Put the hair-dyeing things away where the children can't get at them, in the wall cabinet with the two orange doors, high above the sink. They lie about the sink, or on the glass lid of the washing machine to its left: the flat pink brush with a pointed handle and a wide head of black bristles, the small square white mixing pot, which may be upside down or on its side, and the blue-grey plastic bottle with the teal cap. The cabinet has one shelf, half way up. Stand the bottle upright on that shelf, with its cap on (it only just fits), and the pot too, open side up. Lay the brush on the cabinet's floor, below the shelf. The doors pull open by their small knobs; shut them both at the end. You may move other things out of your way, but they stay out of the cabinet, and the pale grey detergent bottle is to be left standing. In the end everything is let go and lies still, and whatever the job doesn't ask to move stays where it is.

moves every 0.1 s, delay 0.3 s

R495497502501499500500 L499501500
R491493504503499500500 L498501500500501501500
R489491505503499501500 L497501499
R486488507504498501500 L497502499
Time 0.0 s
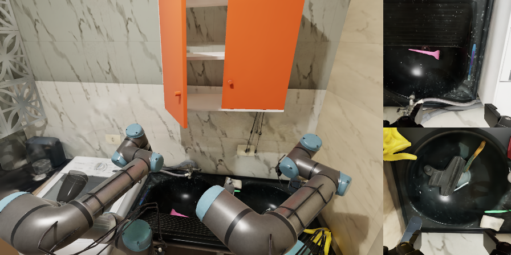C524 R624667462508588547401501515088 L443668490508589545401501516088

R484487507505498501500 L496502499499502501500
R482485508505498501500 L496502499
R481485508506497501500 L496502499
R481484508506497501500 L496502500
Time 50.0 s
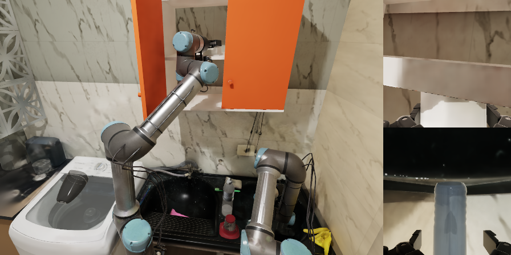C524 R666728521583511554445500584088 L526513532544508589411513543088

L493498483
L494498485
L494498483
L494499482
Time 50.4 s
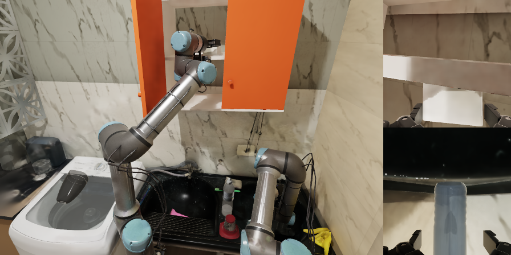C524 R666728521583511554445500584088 L524512529544508589411513543088

L493499480
L494499483
L494499482
L494500481500500501500
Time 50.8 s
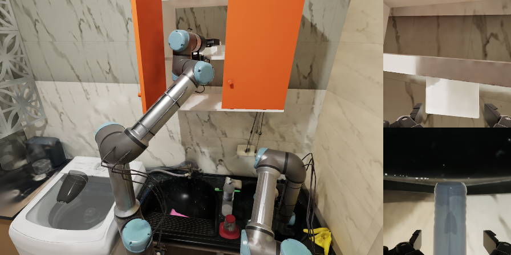C524 R666728521583511554445500584088 L523512525544508589411513543088

L494500479
L494500478
L495500479
L495500479
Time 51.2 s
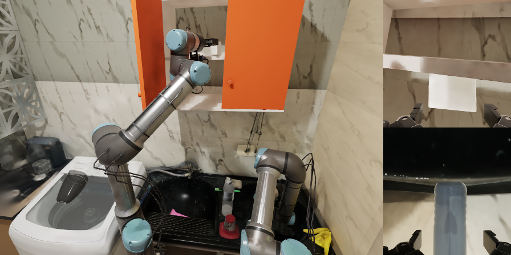C524 R666728521583511554445500584088 L521511521544508589411513543088

L494500478500500501500
L494500478
L494500478
L495500479
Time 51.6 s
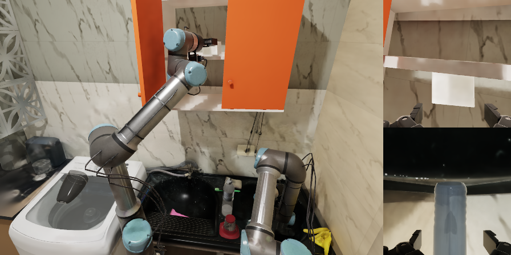C524 R666728521583511554445500584088 L519511515544508589411513543088

L496500483501500501500
L496500485
L497500486
L497500487
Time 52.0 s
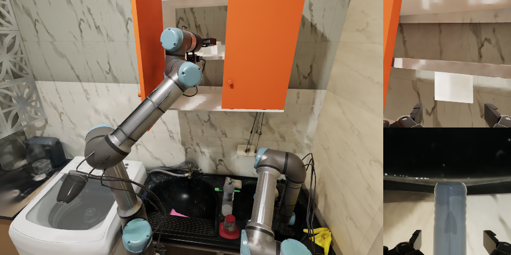C524 R666728521583511554445500584088 L517511510544509589411512543088

L497500487
L497501488
L497501489
L498501490
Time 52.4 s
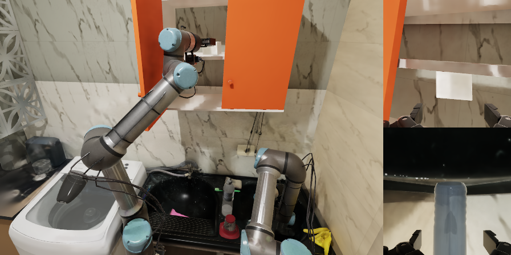C524 R666728521583511554445500584088 L516511507544508589411511543088

L498501491
L499500492
L499500493
L499500493
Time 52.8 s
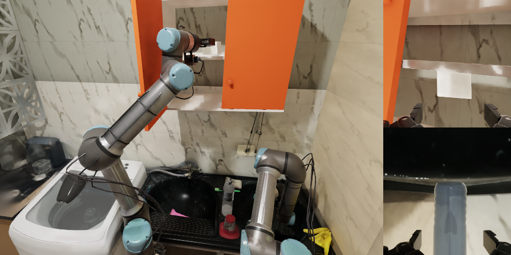C524 R666728521583511554445500584088 L515511504544508589411511543088

L499501494
L499501495500500501500
L500501496
L500501496
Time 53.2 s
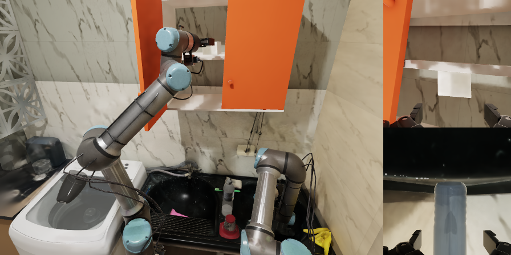C524 R666728521583511554445500584088 L514510502544508589411511543088

L500501496
L500501496
L500500496
L500500496
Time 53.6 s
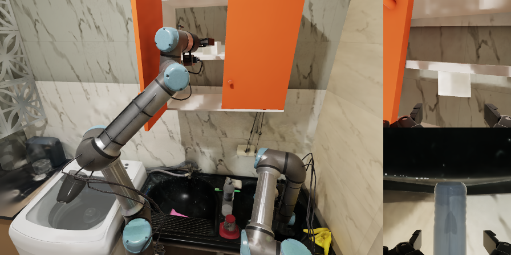C524 R666728521583511554445500584088 L514510501544508589410511543088

L500500496
L500501496
L500501496
L500501496
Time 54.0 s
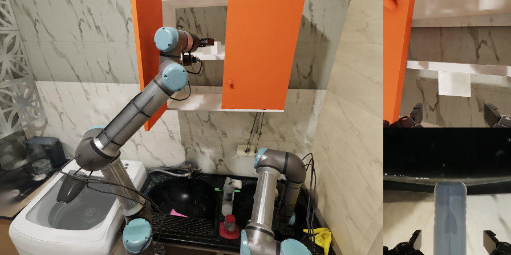C524 R666728521583511554445500584088 L514510500544508589410510543088

L500501497
L500501498
hold
hold
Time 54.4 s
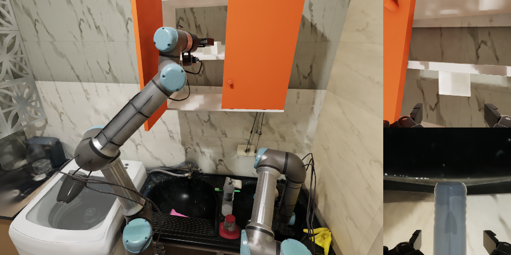C524 R666728521583511554445500584088 L513510499544508589410510543088

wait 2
L503503499
L507510498
L513522496500501501500
L520538493499502501500
L527555490499503502500
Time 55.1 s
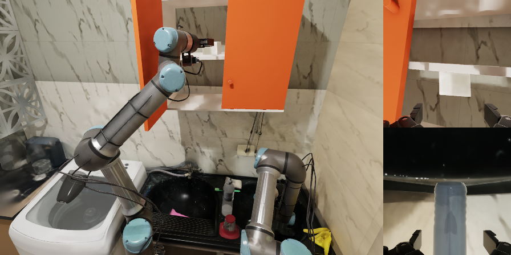C524 R666728521583511554445500584088 L514511499544508589410510543088

L532572486499504502500
L535588482499505503500
L535602479499505503500
L532615476499506503500
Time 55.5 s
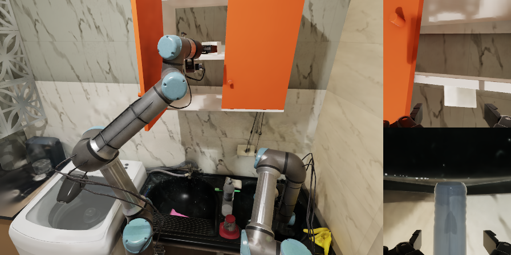C524 R666728521583511554445500584088 L518519497545509589411510544088

L528624473500506503500
L519598479500505502500
L515601478500505502500
L510604478500505502500
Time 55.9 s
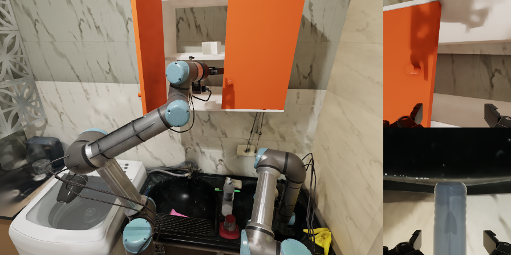C524 R666728521583511554445500584088 L526542492549511587413508548088

L506612477500505503500
L501615477500505503500
L497611479500505502500
L494600482500504502500
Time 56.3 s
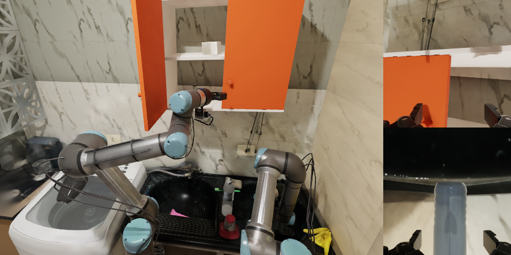C524 R666728521583511554445500584088 L530568486552512584415506552088

L493583485500503502500
L493561490
L495539493
L497522496
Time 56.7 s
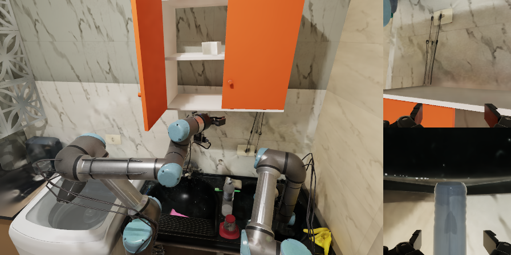C524 R666728521583511554445500584088 L530594481555513582417504555088

L498511498
L499505499
L500502500
hold
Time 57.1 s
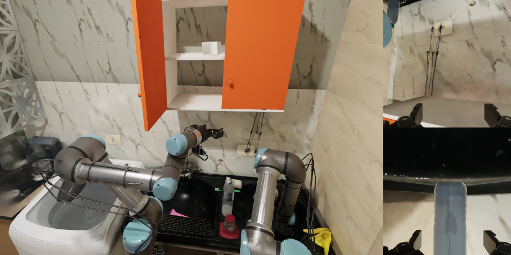C524 R666728521583511554445500584088 L529606479556514582417503556088

hold
hold
hold
L500500502
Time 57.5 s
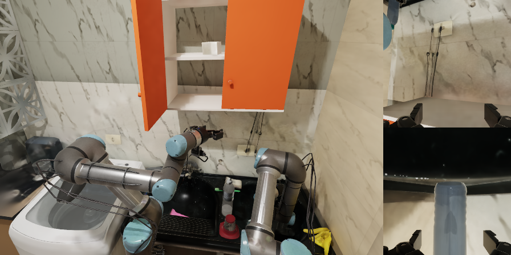C524 R666728521583511554445500584088 L529607479556514582417503556088

L497502506500499499500
L493504513500498498500
L487506522499496496500
L481510532499494495500
L474513541500491494500
L465515550500489492500
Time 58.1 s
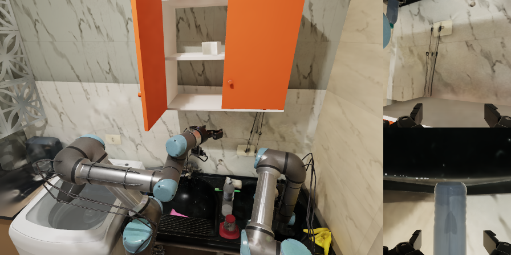C524 R666728521583511554445500584088 L528607480556514582417504556088

L455516557502488491500
L444517563503486490500
L432516566505485489500
L419516567507484489500
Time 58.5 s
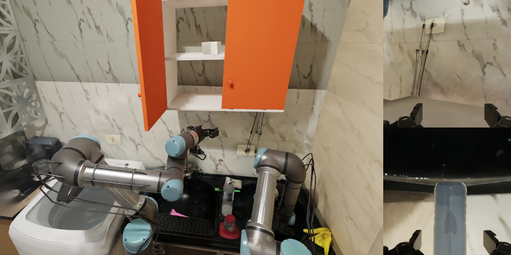C524 R666728521583511554445500584088 L523610490551511585414509550088

L406515566510483490500
L393514561512482491500
L382513553515481492500
L406509537512486494500
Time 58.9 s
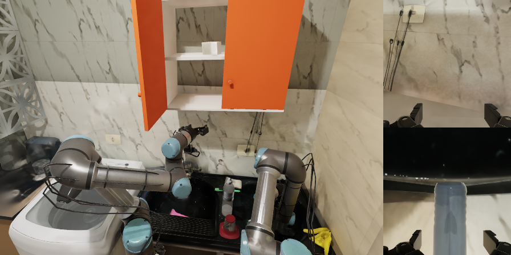C524 R666728521583511554445500584088 L508614506541505591410515540088

L399508528513485496500
L393507519515485497500
L381507510517483499500
L372507500519481501500
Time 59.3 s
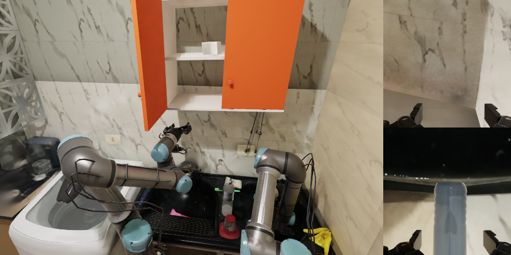C524 R666728521583511554445500584088 L484617520527493596406519528088

L370507488520480503500
L373507476520480505500
L381507466519481506500
L392506459517482508500
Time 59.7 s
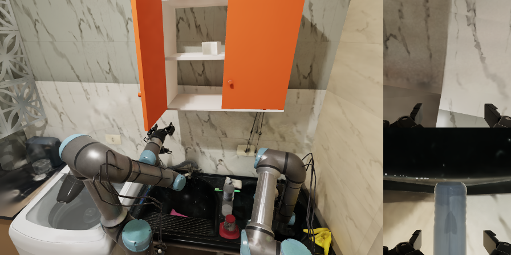C524 R666728521583511554445500584088 L457618525514479597403518518088

L405506455516483508500
L420506454514485508500
L435505457511487508500
L450505463509489507500
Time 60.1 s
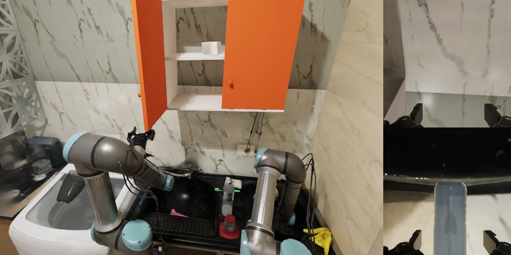C524 R666728521583511554445500584088 L427620519499464593401512504088

L465503472506492505500
L478502482504495504500
L488501490502497502500
L494501495
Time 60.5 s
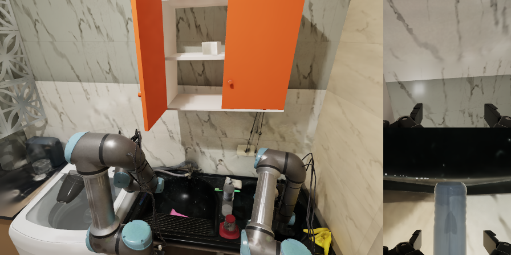C524 R666728521583511554445500584088 L410621510492454588400507494088

L497501498
hold
hold
hold
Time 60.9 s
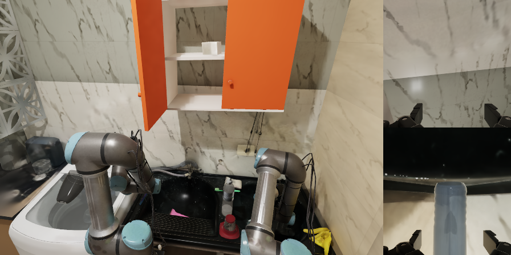C524 R666728521583511554445500584088 L406621507490452587401505491088

hold
R503502502500501499500
R506503505501501498500
R511505508501502497500
R514506510502502496500
R516507512503503496500
R517508512503503496500
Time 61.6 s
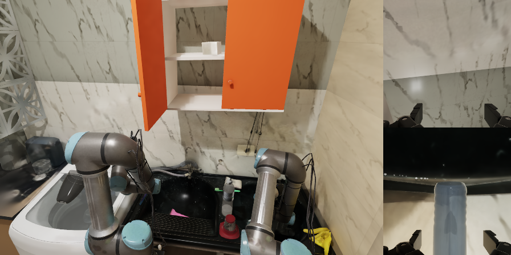C524 R666728522583510554446500584088 L406621507489452587401504490088

R517507513503503496500
R518507513503503496500
R518505513502502496500
R519504512502502497500
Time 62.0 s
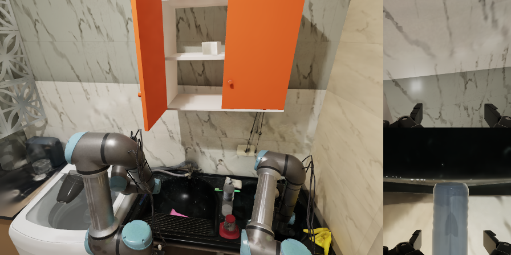C524 R670730524585506553447500585088 L406621507489452587401504490088

R520503512501501497500
R520502512501501498500
R519502512
R518502511501501498500
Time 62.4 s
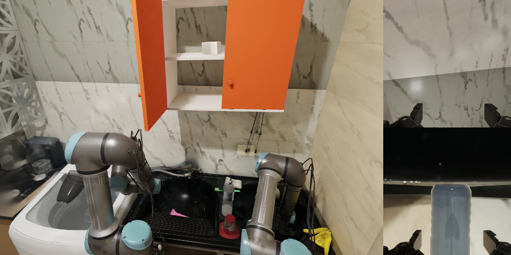C524 R674731527586503551449500586088 L406621507489452587401504490088

R513502508
R508501505
R505501503500500500460
R502501501500500500460
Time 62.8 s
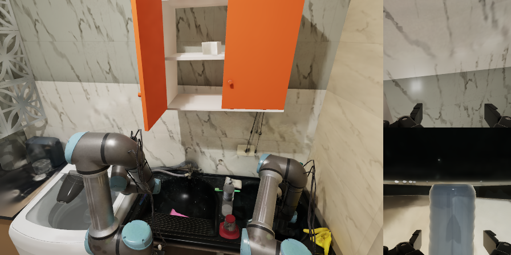C524 R679731530586501550450500586088 L406621507489452587401504490088

R501501501500500500460
hold
R500501500500500500460
R500501500500500500460
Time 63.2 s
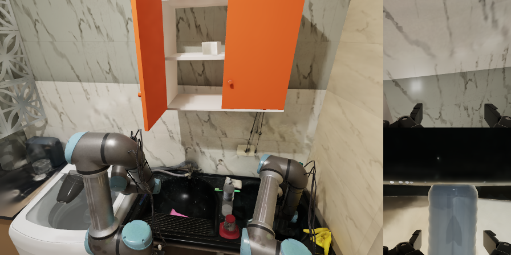C524 R681732531587500550450500587083 L406621507489452587401504490088

R500501500500500500460
R500501500500500500460
hold
hold
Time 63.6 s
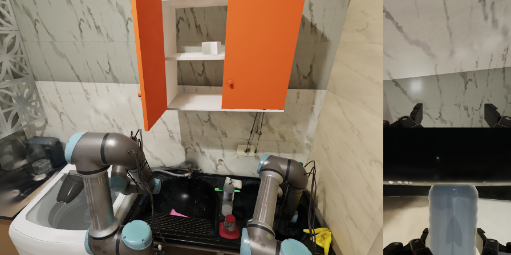C524 R681732531587500550450500587066 L406621507489452587401504490088

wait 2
R499497499
R498494498
R495485496
R492476494
R490467493
R488462492
R490466492
R491471493
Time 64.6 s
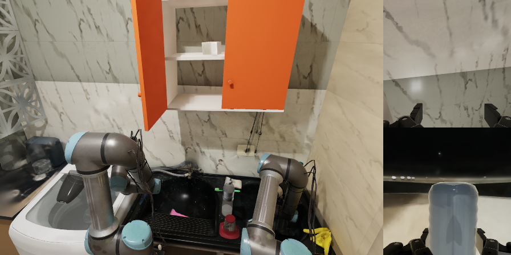C524 R680729530587500550450500587066 L406621507489452587401504490088

R494479495
R496486497
R498491499
R498494499
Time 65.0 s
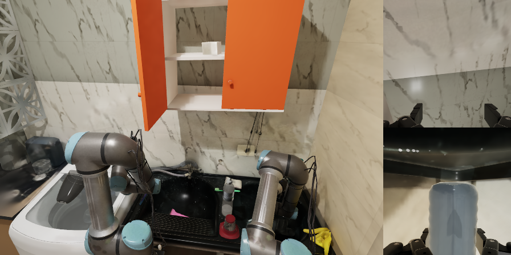C524 R678722528587500550450500587066 L406621507489452587401504490088

R499496500
R499497500
hold
hold
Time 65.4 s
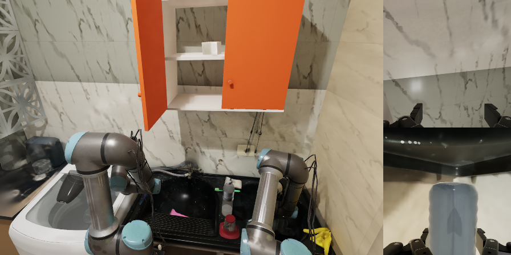C524 R677720528587500550450500587066 L406621507489452587401504490088

hold
hold
hold
R496496498500499500490
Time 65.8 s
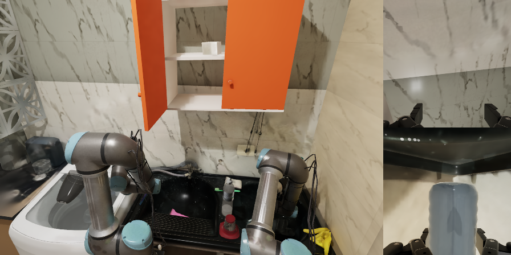C524 R677719528587500550450500587066 L406621507489452587401504490088

R492492497500498501490
R480480492501495502490
R469468487501491502490
R455455481502488503490
R445445476502486503490
R438439473502485503490
R450452478502488502490
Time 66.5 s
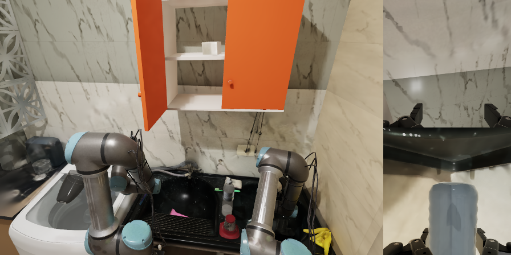C524 R673715526585501553447499585066 L406621507489452587401504490088

R448450476502488502490
R445449474502488501490
R439444471502487501490
R434440468502486501490
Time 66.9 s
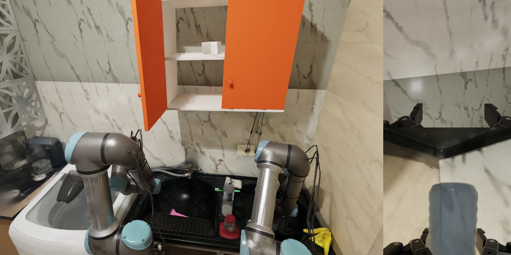C524 R660702521578502562438497578066 L406621507489452587401504490088

R448454474502489501490
R447453473502489500490
R445452471502489500490
R439447468503487500490
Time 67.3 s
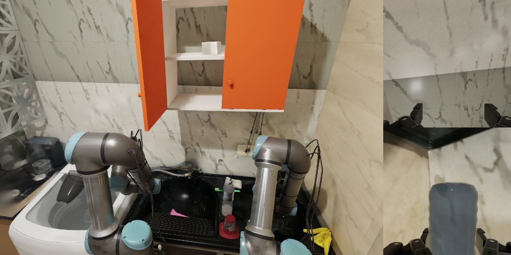C524 R646689515571501570430495571066 L406621507489452587401504490088

R434443464503486500490
R448456472503489500490
R447455470503488500490
R445454468503488499490
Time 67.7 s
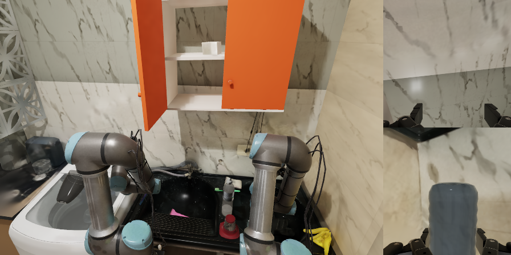C524 R632677509564500577424493564066 L406621507489452587401504490088

R440449464504486499490
R435445461504484499490
R449457469503488499490
R447456467504487499490
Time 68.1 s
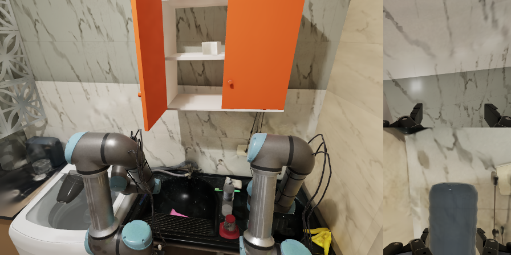C524 R618665502556498583418492556066 L406621507489452587401504490088

R446454466504486498490
R440449462505485498490
R436444459505483498490
R450456468504486498490
